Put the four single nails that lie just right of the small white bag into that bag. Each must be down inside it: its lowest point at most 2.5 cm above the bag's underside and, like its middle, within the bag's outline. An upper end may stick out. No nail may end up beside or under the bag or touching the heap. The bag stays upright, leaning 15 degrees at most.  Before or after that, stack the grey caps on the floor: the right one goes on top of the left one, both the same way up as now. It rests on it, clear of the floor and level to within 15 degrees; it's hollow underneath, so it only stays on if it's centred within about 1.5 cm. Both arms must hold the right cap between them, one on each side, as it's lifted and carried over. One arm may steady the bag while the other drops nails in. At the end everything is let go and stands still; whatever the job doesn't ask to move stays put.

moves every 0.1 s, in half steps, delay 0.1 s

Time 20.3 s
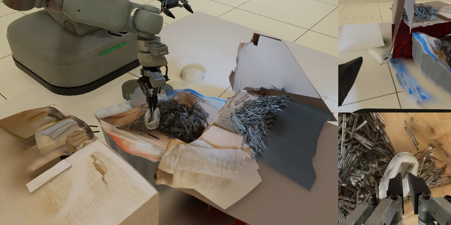C540 R483674457501597474413488452009e399570462 L515635571559526424421498438101e415582692

R511510441497474523500
R511516443497474523500
R505528452497476520500e554484508
R504530467497480514500e551482508
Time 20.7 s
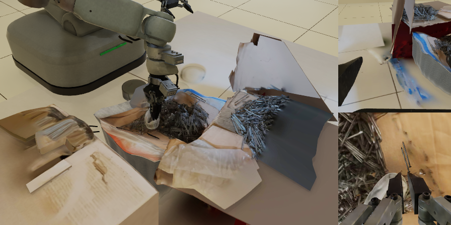C540 R485677447492596472427475436009e408568463 L515635571559526424421498438101e415582692

R498526473496484513500
R498514482497492509500
R500512489499494507500
R500516492500492506500e528482505
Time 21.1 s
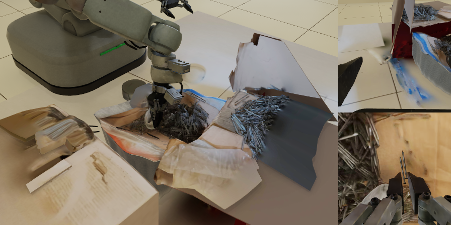C540 R486681443488595470436469429009e416567465 L515635571559526424421498438101e415582692

R499518493500492506500e533476507
R497510486497492506500
R499508490497494506500
R500510494499494507500
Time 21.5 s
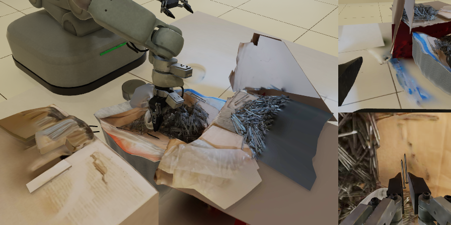C540 R486684442486594469442467426009e421564466 L515635571559526424421498438101e415582692

R500512494500494506500e531482508
R499510493500496503500e530474507
R498500487
R500498492
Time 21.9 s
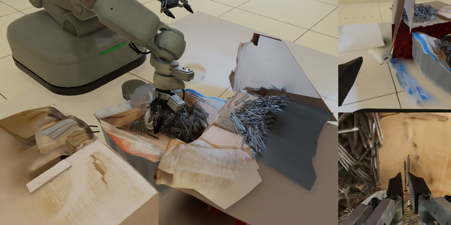C540 R486686442484594469446465423009e425562467 L515635571559526424421498438101e415582692

hold
hold
R500504497500500500506
R499510496499500501506
R497510497499500501505
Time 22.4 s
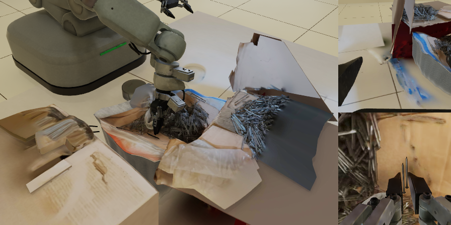C540 R486687441484594468446465424012e426561467 L515635571559526424421498438101e415582692

R496512499e520484505
R497510494e521478507
R496508487
R494508489
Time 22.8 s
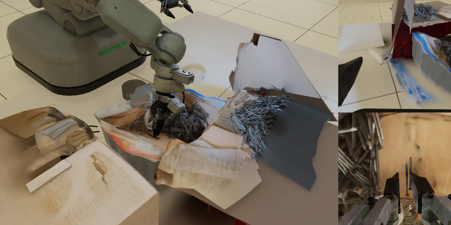C540 R486689442484594469446465423015e429560469 L515635571559526424421498438101e415582692

R494508489
R494508489e514490506
R493508490497500500484e514488506
R491508489497500500484
